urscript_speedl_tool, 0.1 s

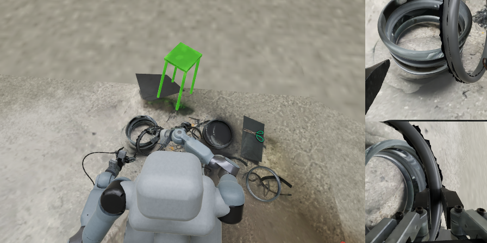R -241 1224 473, -81 49 32, -34 -84 43, 14. L -344 1245 343, 24 59 77, 95 4 -32, 101. Camera 1483, 2 91 41, 100 -2 0

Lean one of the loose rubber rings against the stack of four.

speedl(in_tool([-0.031, 0.010, 0.093, -0.02, 0.01, -0.02]), a=5) # right
rq_move(255) # right
speedl(in_tool([0.000, 0.000, 0.000, 0.00, 0.00, 0.00]), a=5) # left
rq_move(0) # left
